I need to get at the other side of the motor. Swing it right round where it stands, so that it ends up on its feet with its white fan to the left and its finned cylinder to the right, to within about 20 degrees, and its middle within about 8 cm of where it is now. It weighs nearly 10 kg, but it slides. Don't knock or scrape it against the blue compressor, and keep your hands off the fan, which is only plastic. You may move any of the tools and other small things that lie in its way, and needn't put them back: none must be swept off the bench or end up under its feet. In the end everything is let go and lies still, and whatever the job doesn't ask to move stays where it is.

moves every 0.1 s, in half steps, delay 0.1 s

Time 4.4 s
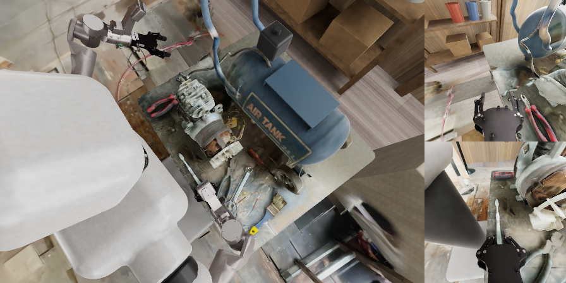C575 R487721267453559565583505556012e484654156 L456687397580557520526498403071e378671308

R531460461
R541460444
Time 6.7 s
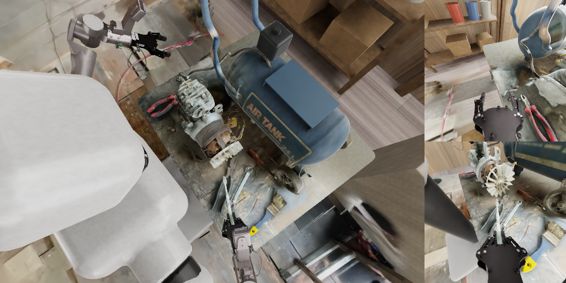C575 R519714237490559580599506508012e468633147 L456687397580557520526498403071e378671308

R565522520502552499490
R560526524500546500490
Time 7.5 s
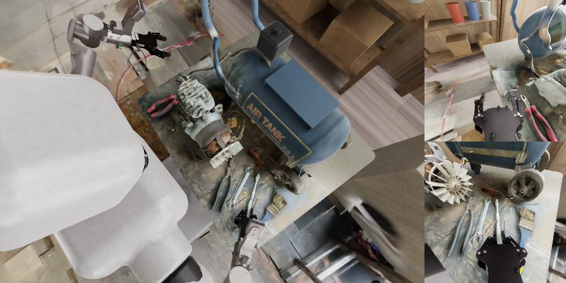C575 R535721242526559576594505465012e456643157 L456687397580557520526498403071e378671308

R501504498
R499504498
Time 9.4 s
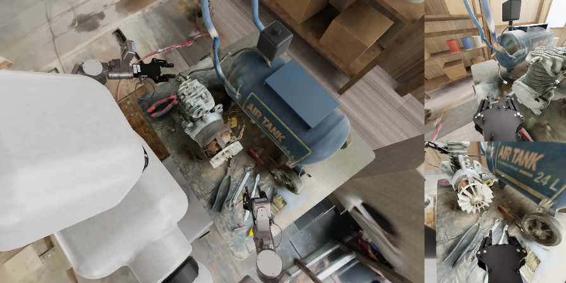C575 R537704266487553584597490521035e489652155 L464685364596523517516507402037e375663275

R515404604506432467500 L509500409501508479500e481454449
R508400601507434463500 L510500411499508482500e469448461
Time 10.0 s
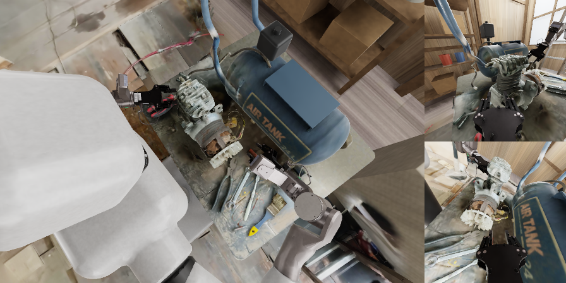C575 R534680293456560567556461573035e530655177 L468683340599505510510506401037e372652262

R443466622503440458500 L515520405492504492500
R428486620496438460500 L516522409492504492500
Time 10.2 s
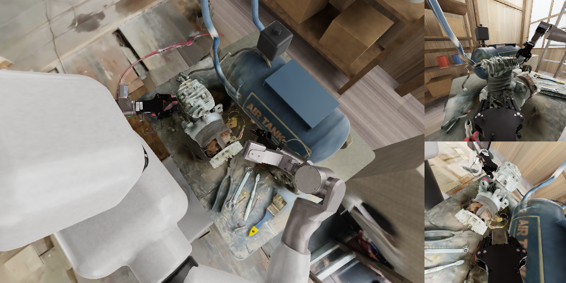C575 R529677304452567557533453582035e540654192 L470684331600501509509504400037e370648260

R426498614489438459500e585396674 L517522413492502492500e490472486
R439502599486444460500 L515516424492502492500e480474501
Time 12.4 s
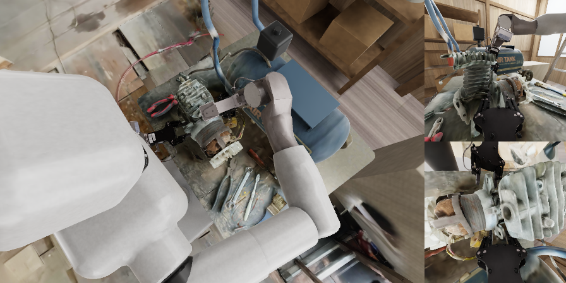C575 R507691332461590521467465588035e552626241 L479690313596492527527498404037e373642253

R504498493501502502500e511470493 L499496504500506500500
R507498488499506502500e514464490 L500494508500506500500
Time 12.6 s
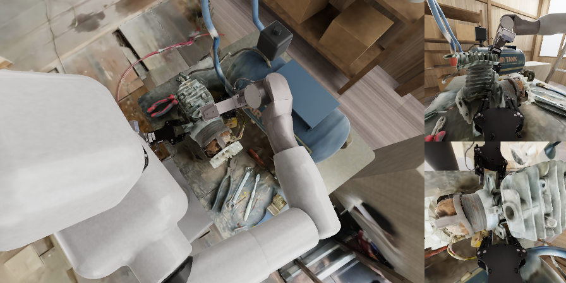C575 R507691332460589521468465588035e553625240 L479690314596492527527498404037e369642257

R516498483496510501500 L498492515502508499500e461510558
R519498477495512503500 L496492518504510499500e453512572
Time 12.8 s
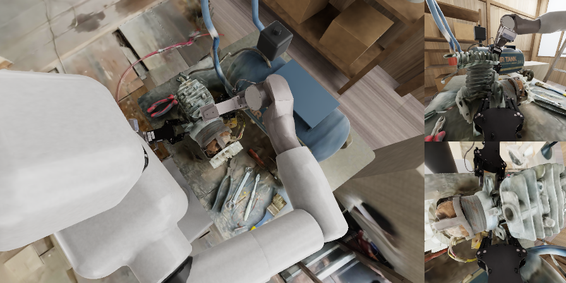C575 R507691331459589522471465589037e554622239 L478690314597493525525498403037e366642260

R517498471495516505500 L495490520504514499500
R517498469494518508500e515486463 L494490526504514499500
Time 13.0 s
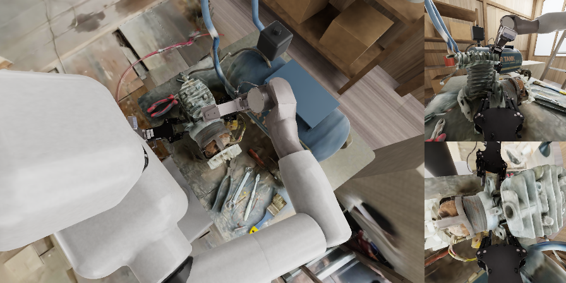C575 R508690329459588523476465591038e555621237 L477690315598493520520499402037e361643267

R513500463492522510500e516488457 L496490532506516498500
R514502457492524508500 L496490538506516498500
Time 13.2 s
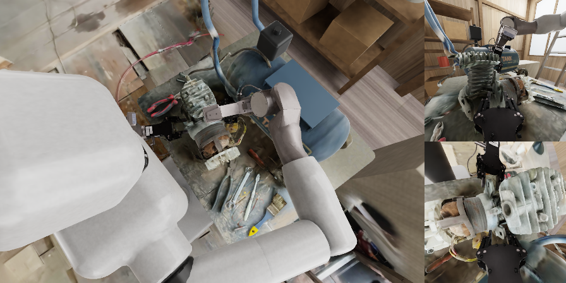C575 R509689327457587525485466593038e557621233 L477690316599493513513499401038e359644273

R509504456492524510500 L496488540506516498500
R503506458493524514500 L499488537506516498500
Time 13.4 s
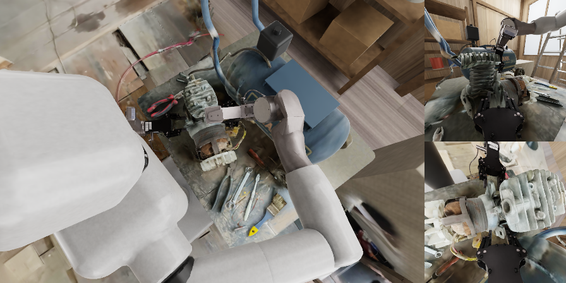C575 R511689324456586528495467594038e558620228 L476689318600493506506500400038e356645280

R497506457494526516500 L501488537506516498500
R495506456492526519500 L504490538508518498500
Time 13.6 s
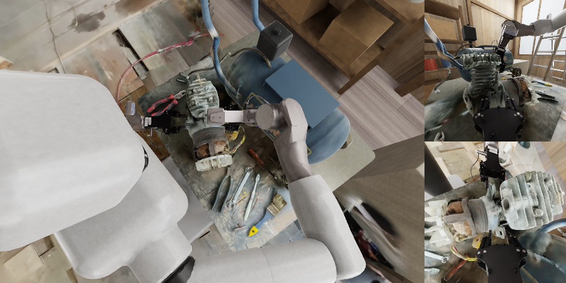C575 R511688321455583532506467594038e559621222 L476689319600493499499501400038e354645287

R490506453491526521500 L506488538509520502500
R486506454492526523500 L506488540510520506500
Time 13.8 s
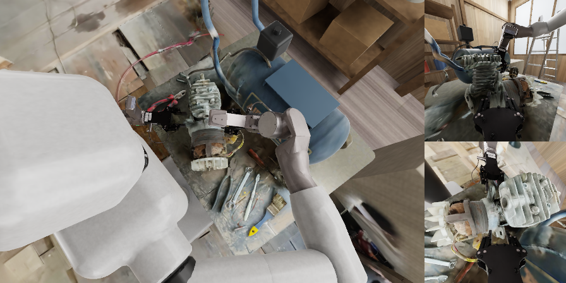C575 R511688318452580537521470593038e559623215 L476689321599495488488503401038e353646296

R480506456492526525500 L508488539510520508500
R476506457494526526500 L510486539512522507500
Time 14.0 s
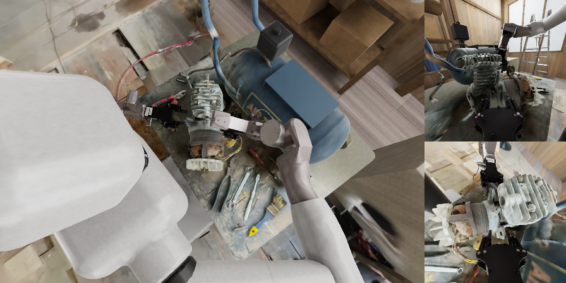C575 R511687315450577540530472591038e559624210 L476689323598497481481505402038e353645301

R472506456497524528500 L512486536512522507500
R470506456497524528500 L513486536514522507500
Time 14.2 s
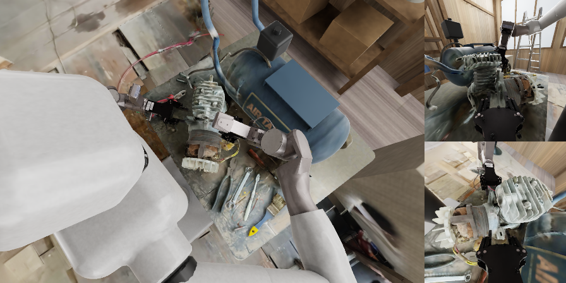C575 R510687312448571547545475586038e558626202 L477688325595503470470507405038e353644310

R464504458499524527500 L515484535514522505500
R460504459501522527500e476524432 L517484535516522504500
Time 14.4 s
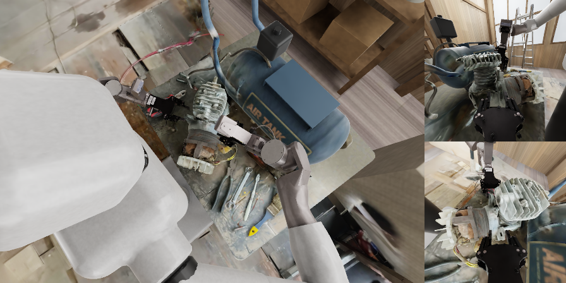C575 R509686310448567552553478582038e557627197 L477688326593506463463509408038e353644316

R461504463502516522500e478522446 L517484533513516503500
R463504468501510518500 L516484529511512503500
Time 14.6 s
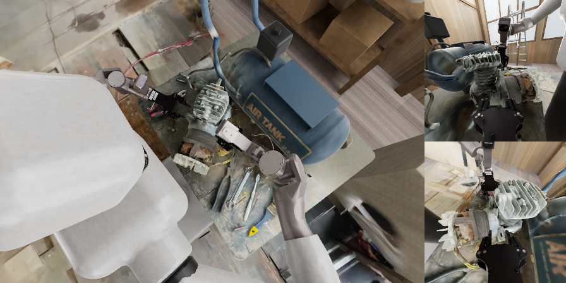C575 R508686308448562559562480576038e555629191 L478688327589510455454512412038e355643322

R474504486497502513500 L506486515506504500500
R484504502496496507500 L499486502e495498487
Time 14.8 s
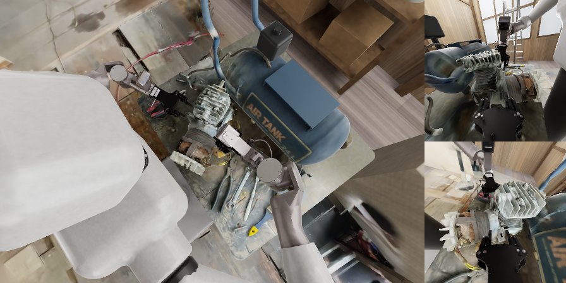C575 R507686307448559562566482573039e554630188 L478687328587513452450514414038e356643325

R486504502497494505500 L498488501
R487502499 L501492502
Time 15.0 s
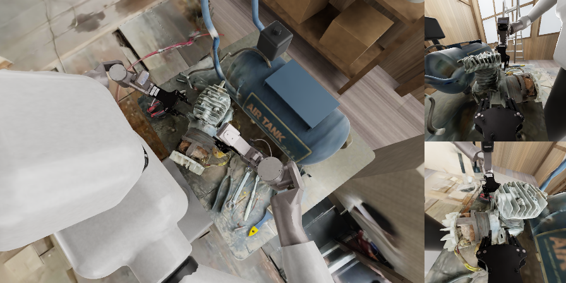C575 R506686307446559561566484574038e554630189 L478686328587513452451515414038e355643324

R489502497 L502494501
R489502497 L502494501
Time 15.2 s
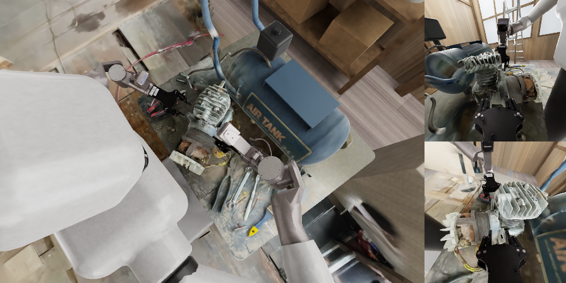C575 R506686307446559560566484574038e554630189 L478686328587513453451515414037e355643324

R489502497 L502494501
R489502497 L502494501
R489502497 L502496501
R489502497
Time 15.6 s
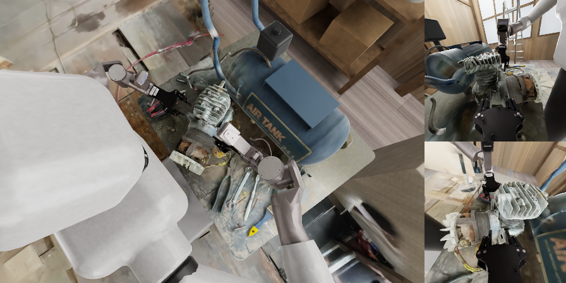C575 R506686307446559560566484574038e554630189 L478686328587513453451515414037e355643324

R489502497
R497506505501498504500 L499502490
R508510514502496508500 L498504478502498499500
R514518507505496513500 L504514476501496502500
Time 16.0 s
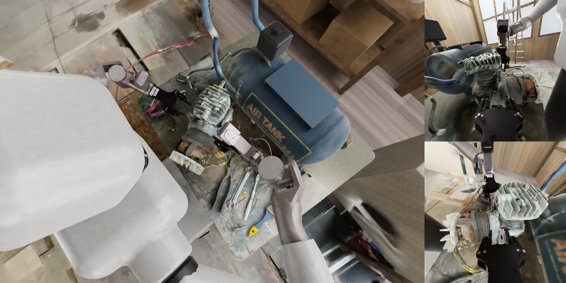C575 R506687308444557560565485575037e554631190 L478686327588513453452516414037e355643323

R520522497508498514500 L514520482
R515526488505500513500 L517520487499498502500
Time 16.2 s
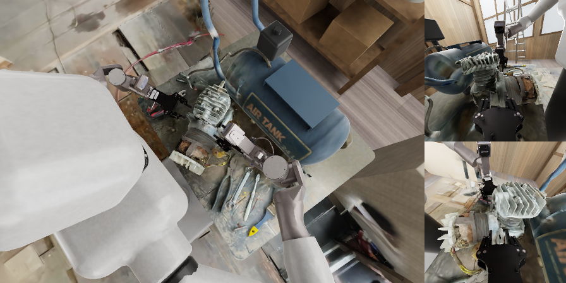C575 R507688309440552561564486576036e554632191 L479687325588513455453516413037e355644321

R513524488505500511500 L517516495501496502500
R505516488502500508500 L513510501
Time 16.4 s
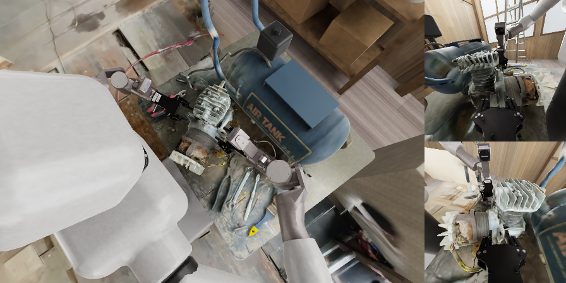C575 R508690307437548561564487575036e553633190 L480689324589514456454515412037e355645320

R503510489 L510506506
R497502488501502504500 L509504510502504501500
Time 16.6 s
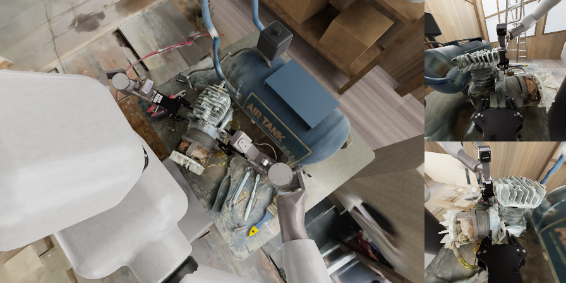C575 R509691306437546562565488575036e552634189 L482690324589514457455515412037e356646320

R493498487502504506500 L508502508503506503500
R487498483500506508500 L509498510506510507500
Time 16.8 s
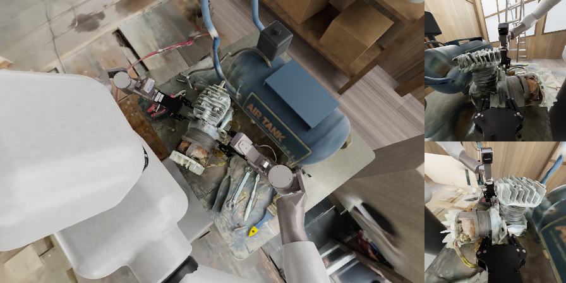C575 R509691305437545563566489575036e552634188 L482690325588515456454515413037e357647322

R482498478501508512500 L509498512508512508500
R473498470504510515500 L513496517513516509500
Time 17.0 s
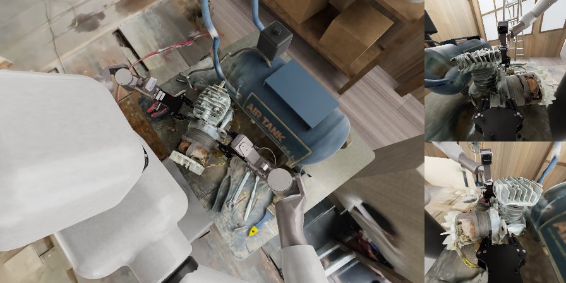C575 R509691305438543566569490572037e551633186 L483690325586518452449515415037e358646325

R464498466505510517500 L518494520515518509500
R455498464506510521500 L523492525519522508500
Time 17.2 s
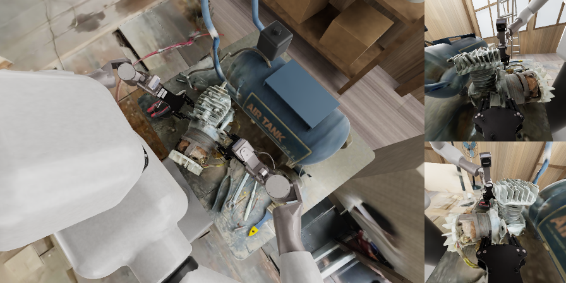C575 R508690303440538570574492567038e550633182 L483690326582523447443516420038e359646329

R451496463508512523500 L525490526523524508500
R443496465510516524500e471510460 L530488529527526509500
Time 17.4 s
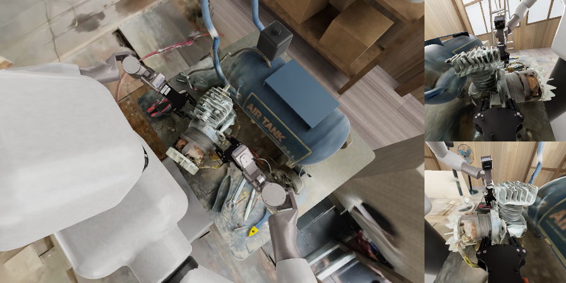C575 R507690301443533575578494562038e548633178 L485690326575529441435519427038e363646335

R438494467512516524500e470514464 L535486530531526506500
R439494472514516521500 L539486531537524507500
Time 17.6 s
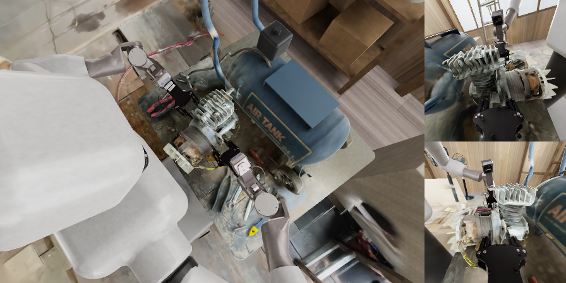C575 R505689299448525582584497554038e545634175 L486690326566538436426522436039e367646341

R441494478513514519500 L541484531539522508500
R446494483513514517500 L544480528540520504500
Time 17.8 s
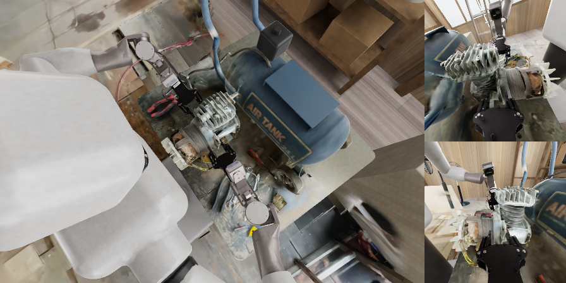C575 R502689297454518587588499547038e543635172 L488690328558549434419525447039e372646346

R449494488512514513500 L546478525539520500507e555488552
R452494490509512512500 L549478522537516499500e556484549
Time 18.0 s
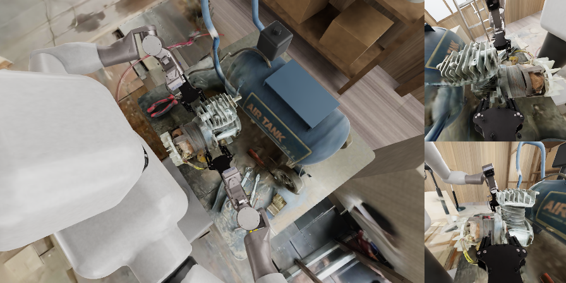C575 R500689296460512591592500540038e542637171 L491690329550559436414529459040e378646351

R452494492507512513500 L548476518537516501500
R455492493507512513500 L549476512536516497500
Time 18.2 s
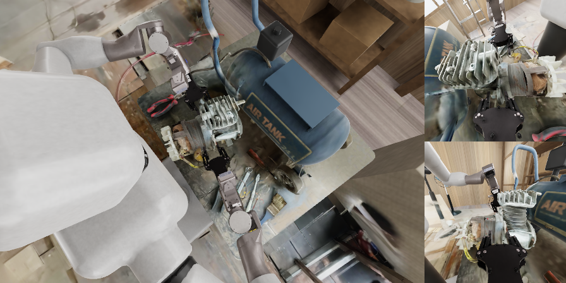C575 R498689296467508594594502533038e540639171 L493690330544568441410531469040e383645355

R455492495507512511500 L553474511535516493500e556490533
R500500500500500500500 L500500500500500500500
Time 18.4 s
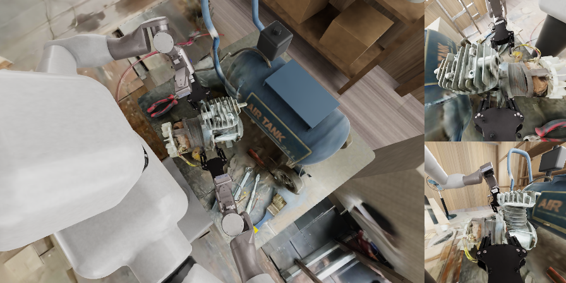C575 R497688296476505597597504524038e539640171 L494689329540572444408532475038e386645357

R500500500500500500500 L500500500500500500500
R500500500 L498504499
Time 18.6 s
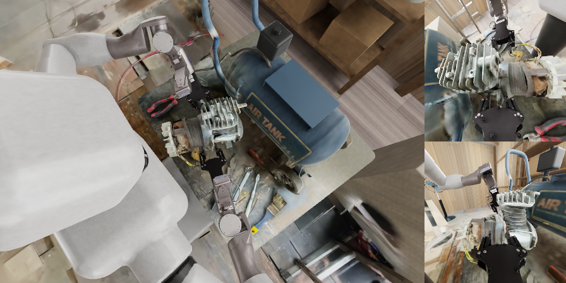C575 R497688296474505597597504525038e538641171 L495688329541572444409532475037e386645357

R496500499 L498502501501500502514
hold
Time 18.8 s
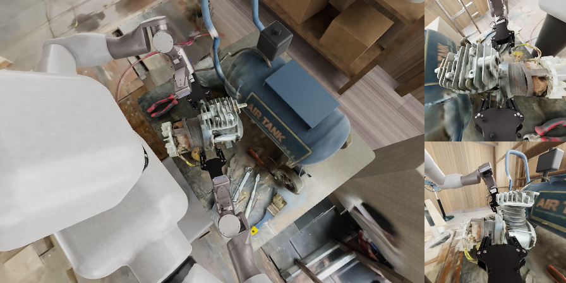C575 R497689296476505597597504524037e538641171 L495688329541572444409532475039e386645357

L498502501500500500495
L498502501500500500488
